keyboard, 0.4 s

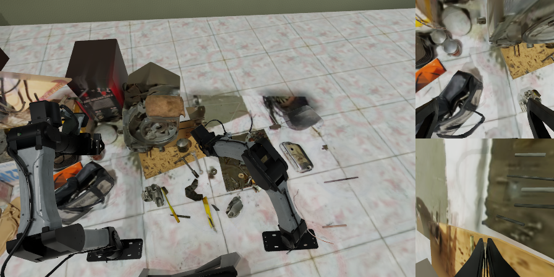R -1 904 604, 5 73 68, 29 64 -71, 6. L -419 630 406, -1 89 46, 100 0 2, 98. Camera 929, -2 82 57, 100 2 0

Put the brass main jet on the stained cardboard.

R> a1 r1 s1 z13
